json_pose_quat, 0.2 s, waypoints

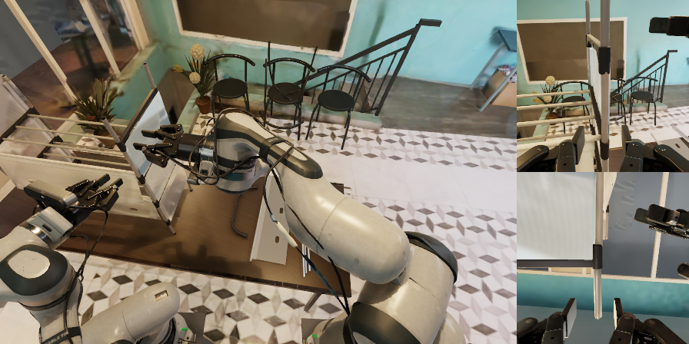R 380 296 653, 13 99 5, -99 14 -4, 46. L 321 406 542, 93 -30 -22, -31 -95 -1, 45. Camera -97 -42 1116, 63 3 -78, 4 -100 0
{"right": {"position": [0.380, 0.296, 0.653], "rotation": [0.556, -0.463, 0.509, 0.467], "gripper": 0.046}, "left": {"position": [0.321, 0.406, 0.542], "rotation": [0.097, 0.771, -0.125, 0.617], "gripper": 0.045}}

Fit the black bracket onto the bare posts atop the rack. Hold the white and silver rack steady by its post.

{"right": {"position": [0.381, 0.299, 0.651], "rotation": [0.555, -0.463, 0.509, 0.467], "gripper": 0.045}}
